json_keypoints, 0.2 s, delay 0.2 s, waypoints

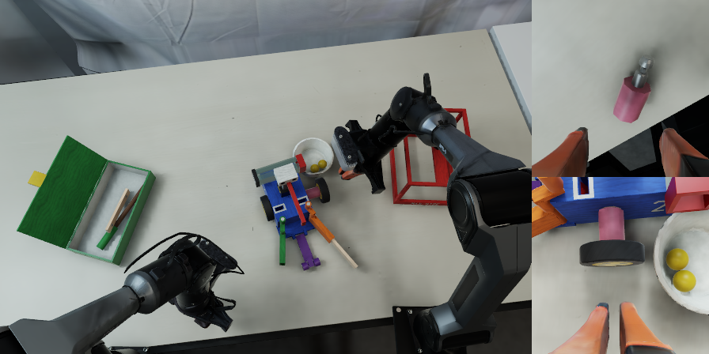R 326 -186 80, -11 43 -90, 99 11 -7, 0. L 91 151 63, -19 16 -97, -67 -74 1, 43. Camera 9 -5 867, 39 -1 -92, -12 -99 -4
{"right": {"points": [339.7, -237.7, 187.2, 316.3, -187.5, 80.3, 336.1, -185.2, 78.9]}, "left": {"points": [113.8, 131.7, 179.6, 69.9, 127.6, 63.6, 112.2, 174.4, 63.1]}}

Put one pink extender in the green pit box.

{"right": {"points": [339.7, -238.9, 186.7, 316.4, -187.8, 80.1, 336.2, -185.7, 78.7]}, "left": {"points": [98.4, 115.6, 183.5, 61.8, 119.4, 65.0, 115.3, 152.8, 66.4]}}
